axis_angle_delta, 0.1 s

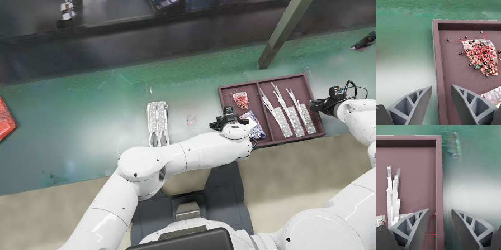R 385 -622 33, 53 -1 -85, -1 -100 0, 31. L 394 -229 41, 57 -13 -81, -7 -99 10, 36. Camera 145 -25 958, 25 -4 -97, -18 -98 0

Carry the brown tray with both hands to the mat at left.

right position: 0.1 0.0 -0.6; rotation: -0.29 -0.80 0.52 0.1; gripper: 3.2
left position: -0.2 0.0 -1.0; rotation: 0.71 0.22 0.67 0.2; gripper: 3.2
